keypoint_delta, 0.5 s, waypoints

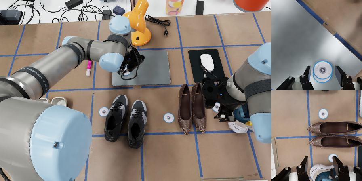R 267 614 201, 0 100 0, 1 0 100, 57. L -76 777 473, 0 100 -1, -73 0 -68, 57. Camera 815, -4 91 42, 100 4 0

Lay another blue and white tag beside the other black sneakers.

R500500500500500505500500496 L500512498493500503508500499
